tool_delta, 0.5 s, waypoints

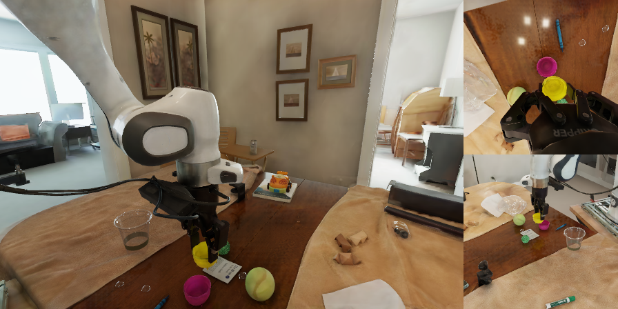R -67 339 423, 0 100 -1, -73 1 69, 58. Camera 435, 0 27 96, 100 1 0

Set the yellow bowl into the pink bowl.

R531487507500499499459
